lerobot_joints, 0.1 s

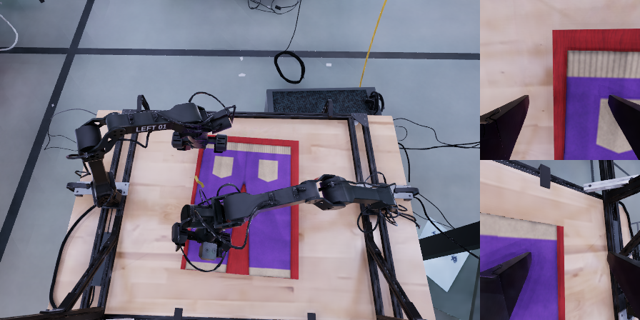R joints 12 141 128 -38 -19 -76, -176 144 131, -43 53 -74, 6 83 56, 78. L joints 24 108 85 -65 -9 -65, 163 139 119, 16 2 -99, -4 -100 -3, 79. Camera -274 -15 1020, 40 2 -92, 3 -100 -1
{"right_j1.pos": 11.5, "right_j2.pos": 141.2, "right_j3.pos": 128.0, "right_j4.pos": -37.7, "right_j5.pos": -18.7, "right_j6.pos": -76.1, "right_grip.pos": 98, "left_j1.pos": 24.1, "left_j2.pos": 107.8, "left_j3.pos": 85.0, "left_j4.pos": -65.3, "left_j5.pos": -9.4, "left_j6.pos": -64.5, "left_grip.pos": 99}

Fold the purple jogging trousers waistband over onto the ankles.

{"right_j1.pos": 10.0, "right_j2.pos": 142.9, "right_j3.pos": 129.3, "right_j4.pos": -37.1, "right_j5.pos": -22.2, "right_j6.pos": -79.4, "right_grip.pos": 100, "left_j1.pos": 24.1, "left_j2.pos": 107.8, "left_j3.pos": 85.0, "left_j4.pos": -65.3, "left_j5.pos": -9.4, "left_j6.pos": -64.5, "left_grip.pos": 100}
